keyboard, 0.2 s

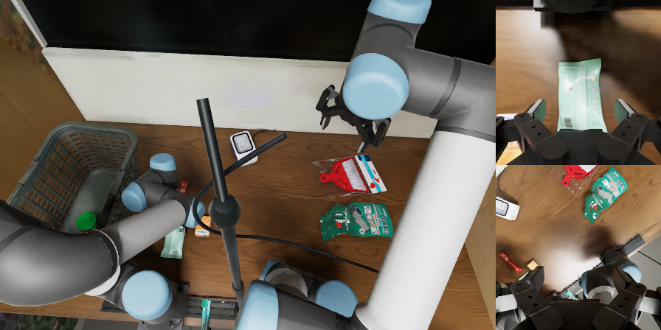R 210 505 412, 0 100 0, 72 0 -69, 85. L -254 1017 395, -3 91 -41, -100 -1 6, 85. Camera 1081, 1 83 55, 100 -1 0

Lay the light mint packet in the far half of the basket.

L> f19 w1 q1 x1
